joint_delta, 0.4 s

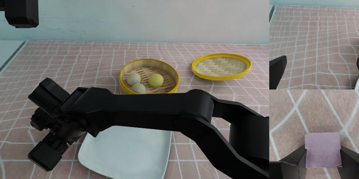R joints 65 142 116 -29 0 0, 257 248 26, 23 52 -82, 91 -42 -1, 28. L joints 1 74 84 -52 0 -1, 355 308 315, 75 1 -66, 2 -100 1, 86. Camera -4 53 475, 72 -2 -70, -1 -100 3

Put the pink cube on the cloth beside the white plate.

R500509498514500500498
